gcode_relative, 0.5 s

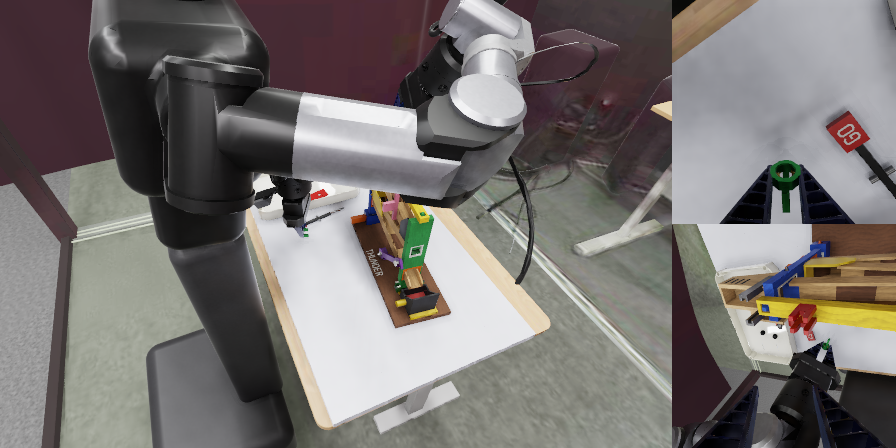R 369 9 360, -12 48 -87, -21 -87 -45, 43. L 169 96 38, 0 0 -100, 50 87 0, 21. Camera -19 -605 821, 26 64 -72, 92 -38 0

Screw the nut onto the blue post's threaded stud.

T1 G91 G1 X-32.3 Y-36.4 Z21.8 A10.5 B-8.6 C3.2 S43.2
T2 G91 G1 X27.7 Y-18.3 Z60.3 A-7.0 B-1.1 C-7.1 S0.0
